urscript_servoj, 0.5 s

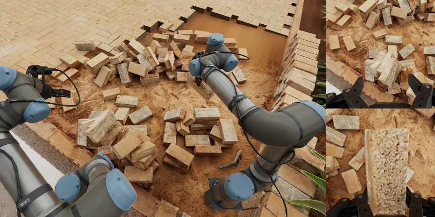R joints -68 -103 -83 -83 91 -16, 595 -291 579, 4 2 -100, 61 -79 1, 62. L joints -45 -54 -111 -85 71 41, 375 455 716, 49 -1 -87, 1 -100 2, 88. Camera -140 -28 1360, 57 -2 -82, -1 -100 1
servoj([-1.1815, -1.7924, -1.4548, -1.4483, 1.5870, -0.2706]) # right
rq_move(74) # right
servoj([-0.7851, -0.9342, -1.9355, -1.4854, 1.2382, 0.7087]) # left
rq_move(0) # left

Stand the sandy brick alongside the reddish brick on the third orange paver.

servoj([-1.6261, -1.8050, -1.5390, -1.3692, 1.5949, -0.8090]) # right
rq_move(184) # right
